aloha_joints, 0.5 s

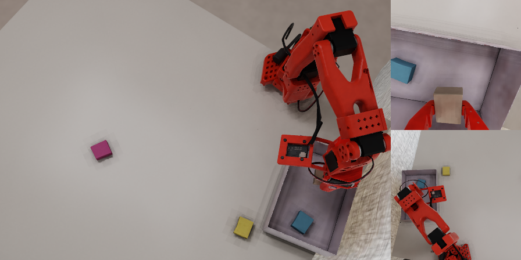R joints -56 1 15 75 -27, 112 157 68, 6 -4 -100, -90 -43 -4, 23. Camera 358 96 766, -23 -20 -95, -66 75 0
[-0.976, 0.024, 0.268, 1.308, -0.476, 0.20]

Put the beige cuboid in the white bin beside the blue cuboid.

[-0.970, 0.091, 0.349, 1.158, -0.501, 0.11]
